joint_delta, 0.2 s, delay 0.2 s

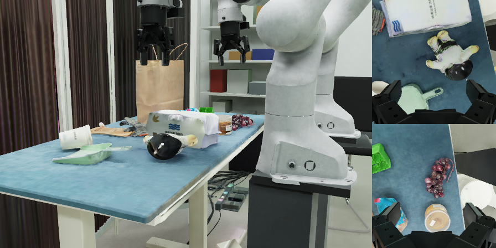R joints -2 -36 2 -158 1 118 52, 320 -250 252, -8 0 -100, -99 15 8, 85. L joints -6 -24 -1 -149 0 125 55, 394 203 259, 0 0 -100, -96 29 0, 85. Camera -151 1079 279, 44 -88 -19, -89 -45 0

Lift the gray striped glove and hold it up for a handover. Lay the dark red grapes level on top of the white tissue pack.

R482543501476515545547500 L469607496543497571575495
